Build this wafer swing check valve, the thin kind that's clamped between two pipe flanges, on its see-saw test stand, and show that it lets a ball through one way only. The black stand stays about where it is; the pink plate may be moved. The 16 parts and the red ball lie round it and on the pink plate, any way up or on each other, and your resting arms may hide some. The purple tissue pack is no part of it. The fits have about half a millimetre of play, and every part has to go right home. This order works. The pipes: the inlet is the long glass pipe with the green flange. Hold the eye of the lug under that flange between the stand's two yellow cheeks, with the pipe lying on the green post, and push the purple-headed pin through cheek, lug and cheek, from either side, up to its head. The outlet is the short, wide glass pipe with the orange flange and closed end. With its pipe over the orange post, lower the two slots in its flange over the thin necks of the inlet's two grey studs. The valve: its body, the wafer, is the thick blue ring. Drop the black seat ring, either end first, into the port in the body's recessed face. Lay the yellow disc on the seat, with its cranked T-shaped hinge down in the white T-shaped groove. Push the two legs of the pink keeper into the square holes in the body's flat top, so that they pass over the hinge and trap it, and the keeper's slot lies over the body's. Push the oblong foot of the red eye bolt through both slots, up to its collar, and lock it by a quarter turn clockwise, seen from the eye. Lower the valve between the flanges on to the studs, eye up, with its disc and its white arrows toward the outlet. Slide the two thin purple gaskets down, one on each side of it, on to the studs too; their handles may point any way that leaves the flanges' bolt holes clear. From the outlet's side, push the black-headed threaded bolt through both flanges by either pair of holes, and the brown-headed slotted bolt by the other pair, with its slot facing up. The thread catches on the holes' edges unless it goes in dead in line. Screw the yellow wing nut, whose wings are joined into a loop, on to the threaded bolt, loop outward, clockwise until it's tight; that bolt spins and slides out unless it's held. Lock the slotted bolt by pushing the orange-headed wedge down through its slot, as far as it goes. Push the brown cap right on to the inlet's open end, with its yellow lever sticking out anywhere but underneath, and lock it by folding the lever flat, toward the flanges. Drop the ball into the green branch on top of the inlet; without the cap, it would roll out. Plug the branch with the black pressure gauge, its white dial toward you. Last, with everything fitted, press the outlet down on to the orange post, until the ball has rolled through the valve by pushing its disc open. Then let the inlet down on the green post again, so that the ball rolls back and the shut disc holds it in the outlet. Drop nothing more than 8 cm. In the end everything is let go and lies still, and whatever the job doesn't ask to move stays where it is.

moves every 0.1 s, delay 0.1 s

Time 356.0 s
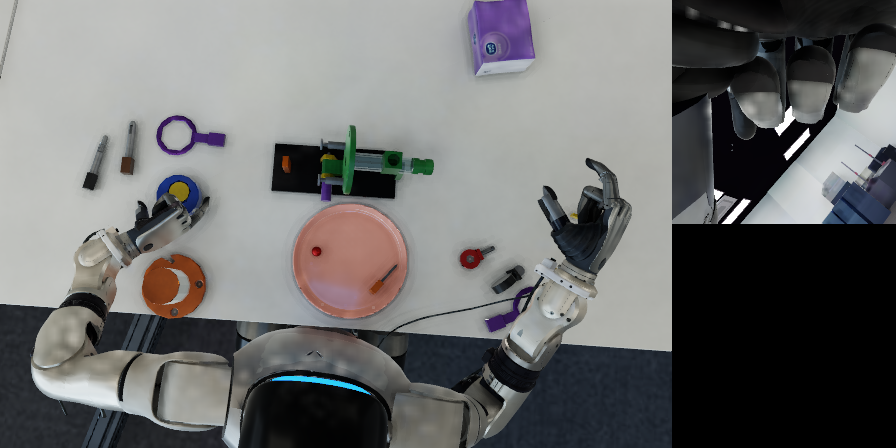C583 R572655282455519587430553452046e551686208 L429715287494571571600502507084e417664227

L501509507
L501509503499501500500
L500508503
L500507504
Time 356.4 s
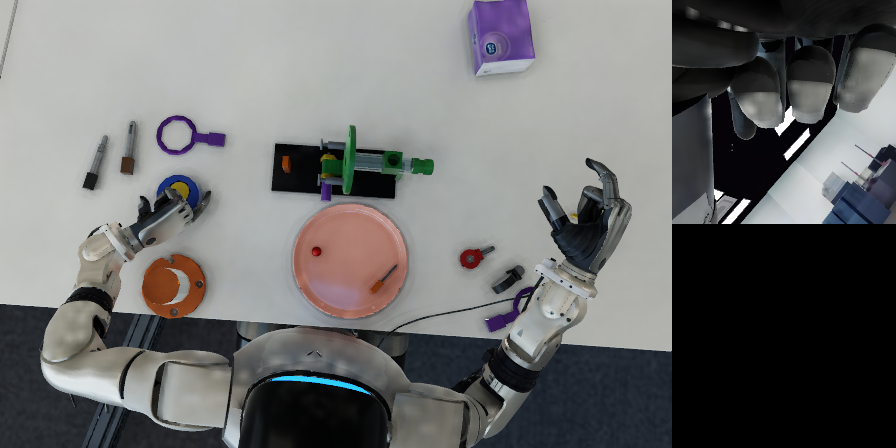C583 R572655282455519587430553452046e551686208 L429717290494570571600500509084e418667229

L500508505
L500507503
L501505501
L501503500
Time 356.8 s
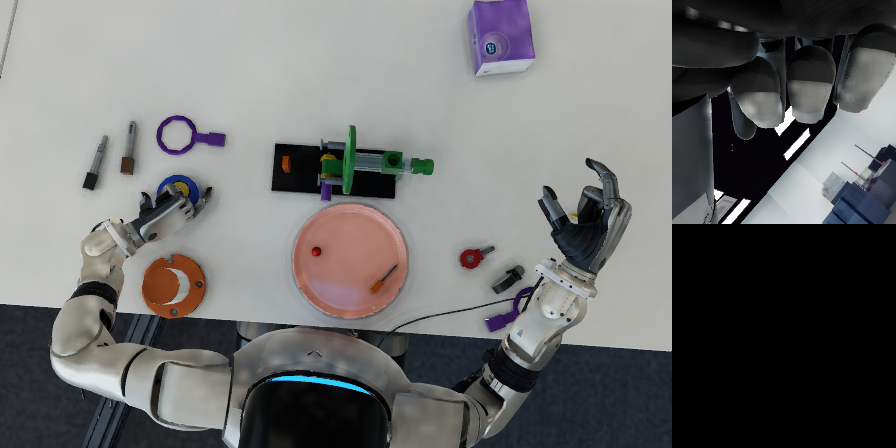C583 R572655282455519587430553452046e551686208 L429719291494570571600500509084e419669230

L502502500499501500484
L501502500500501500484
L501501500500501500492
Le500497504
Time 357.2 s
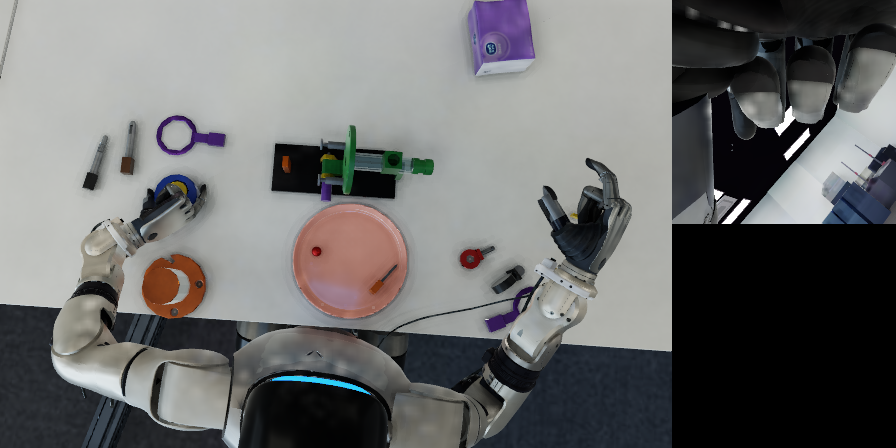C583 R572655282455519587430553452046e551686208 L429719291494570571600500508073e419670231

Le499497504
L500502498
L499501498499500500460
L499501498499500500460
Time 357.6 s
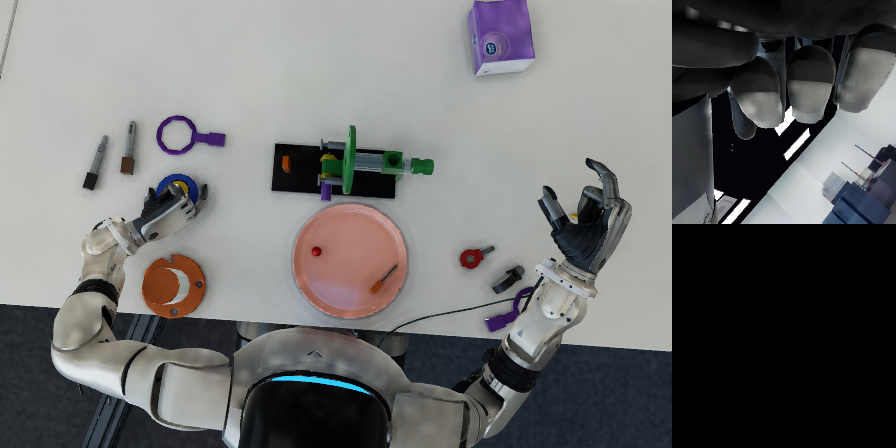C583 R572655282455519587430553452046e551686208 L430719292495570572600500507073e419669232

L499501499499500500460
hold
hold
hold
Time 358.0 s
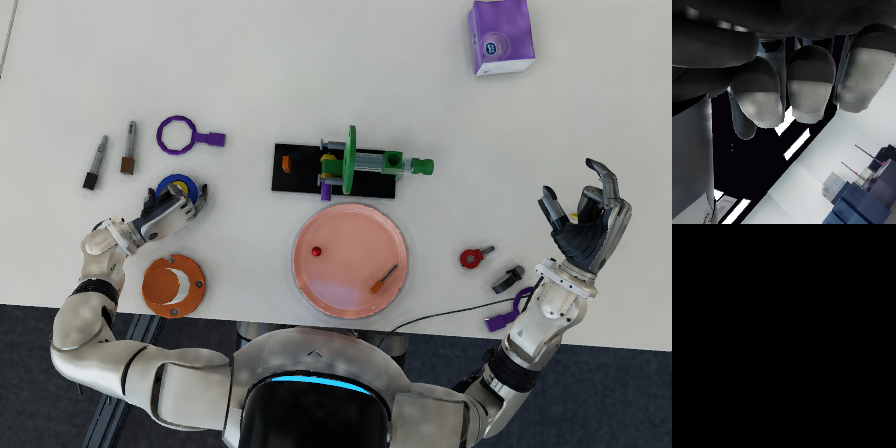C583 R572655282455519587430553452046e551686208 L430719292495570571600500507073e419669232

hold
hold
hold
L500486499
L500471500499499500490
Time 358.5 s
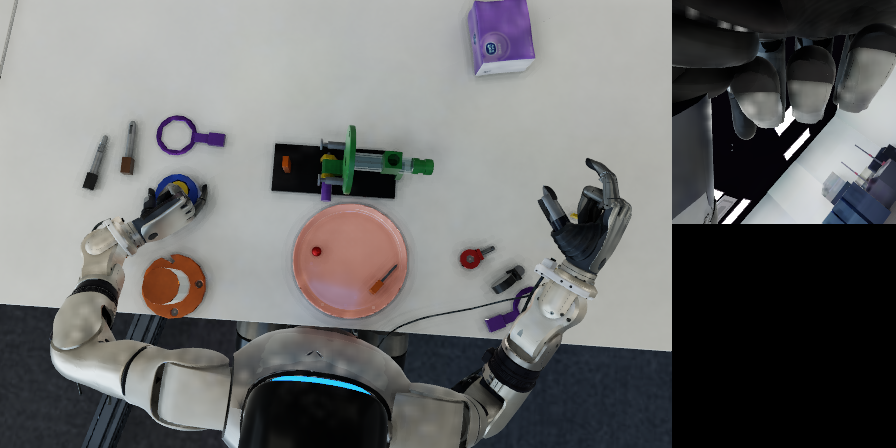C583 R572655282455519587430553452046e551686208 L429719291494571571600501507073e419668231

L502463504495494496490
L507462511493488491490
L511469512490485488490
L514474511489484487490
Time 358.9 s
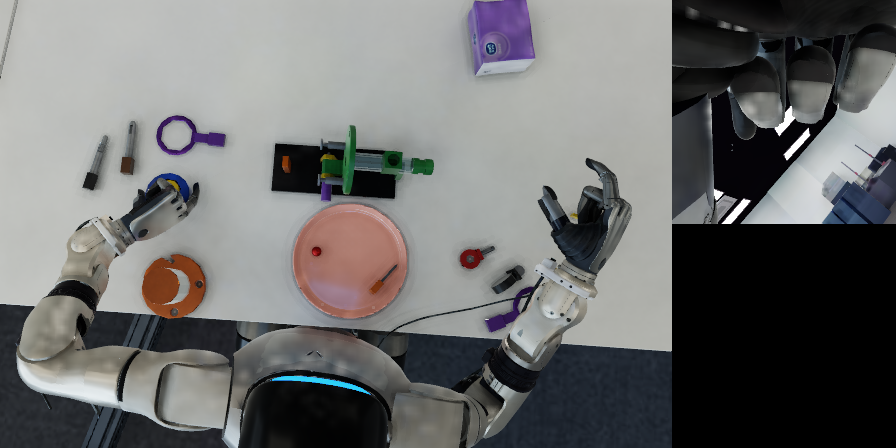C583 R572655282455519587430553452046e551686208 L428710290491578562599500515073e415657230

L516478510489484487490
L517477510489484488490
L518478511489484489490
L519478511489484489490
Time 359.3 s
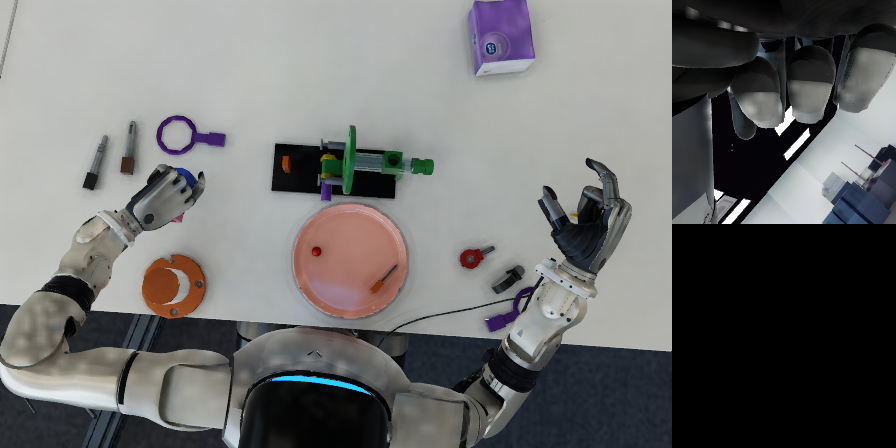C583 R572655282455519587430553452046e551686208 L433705291491589545593492535073e415650230

L520480510489484489490
L520480509489484489490
L522481509489484488490
L523481509489484489490
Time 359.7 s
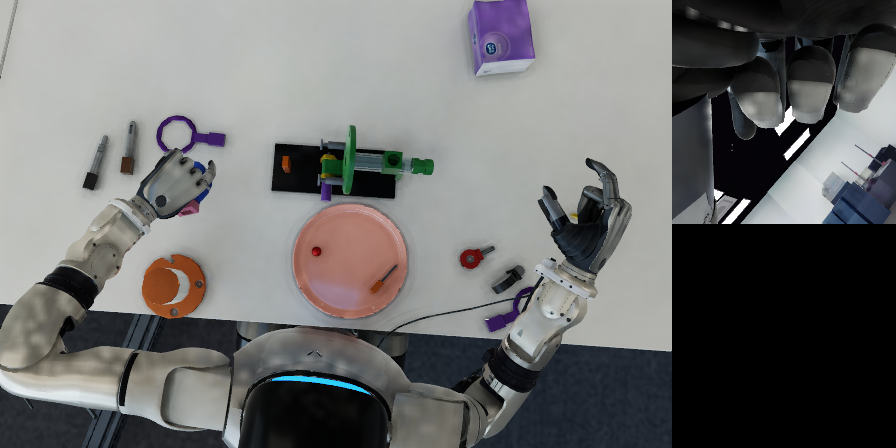C583 R572655282455519587430553452046e551686208 L439701292494596528583489554073e415647232

L524482509489485489490
L525483508489485488490
L525485508489484488490
L526485509489484489490
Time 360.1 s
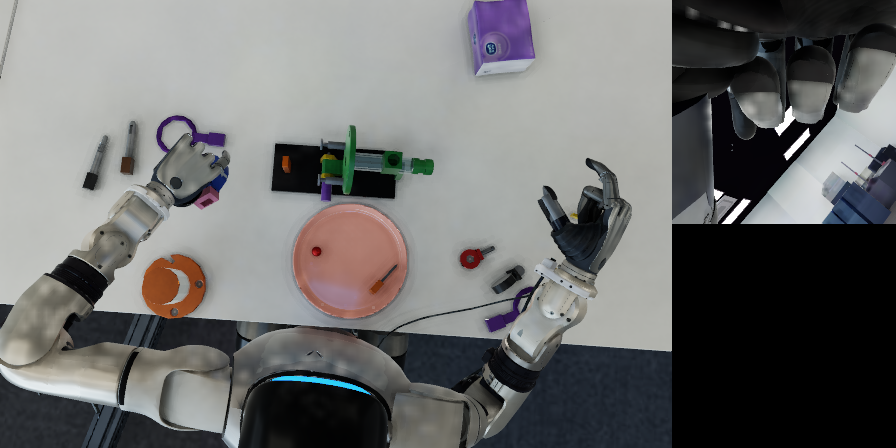C583 R572655282455519587430553452046e551686208 L446697293502599510571491570073e416648234

L527485509489484489490
L527486508489484489490
L527487507488483490490
L527488507488483490490
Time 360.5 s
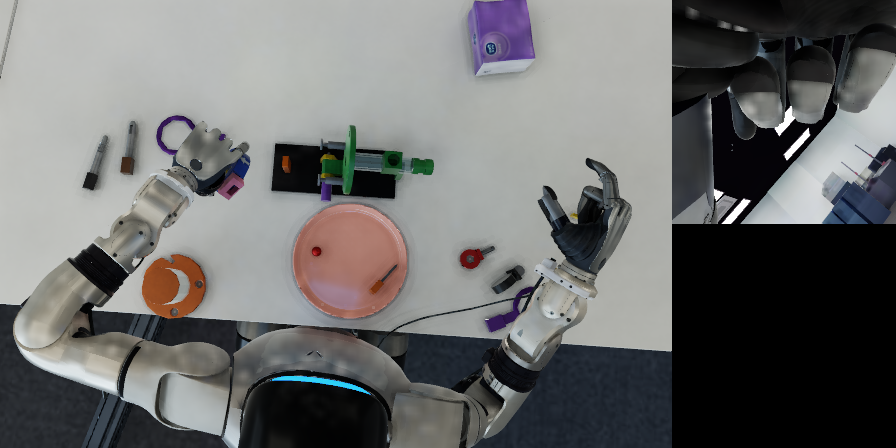C583 R572655282455519587430553452046e551686208 L456695294513599495556497583073e418654239

L528490506488483490490
L528492505488483490490
L530492505488483490490
L531493505488483489490
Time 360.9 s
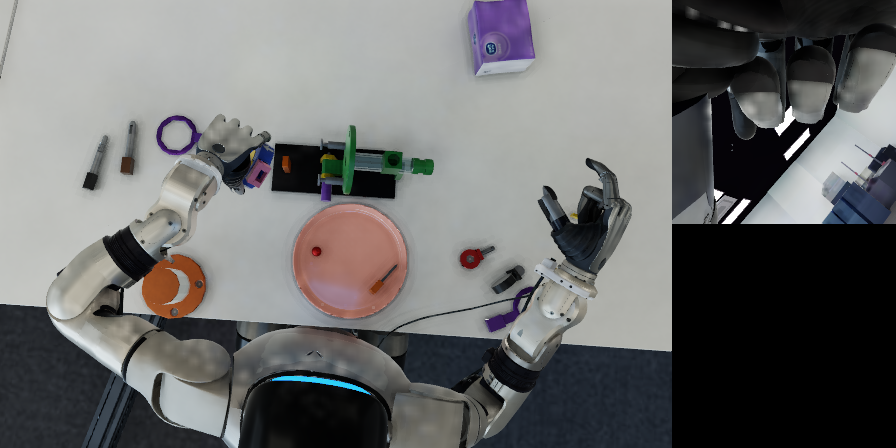C583 R572655282455519587430553452046e551686208 L467694295527595481539507592073e423661247

L531494506488483489490
L531495507488483490490
L533495507489483491490
L534496507489483491490
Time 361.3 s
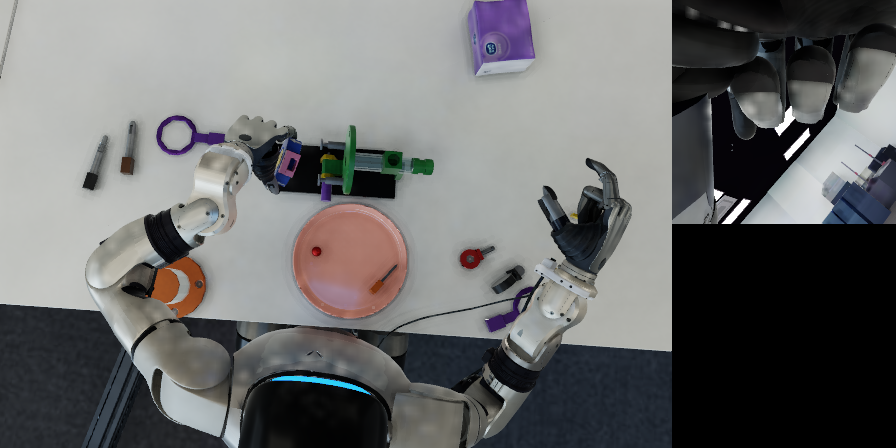C583 R572655282455519587430553452046e551686208 L479694295542586471524521595073e432665255

L522495506494487493490
L519496506495489494490
L519495506496490494490
L524494505496491494490
